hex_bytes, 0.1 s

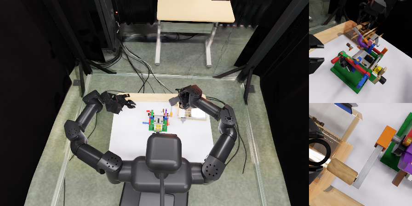R 231 1221 612, 0 100 0, -45 0 89, 44. L -141 1127 565, 81 59 2, -47 67 -57, 15. Camera 1337, 1 89 46, 100 -1 0

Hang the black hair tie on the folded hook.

7FF8027D6800800800997800800800800800800DAD
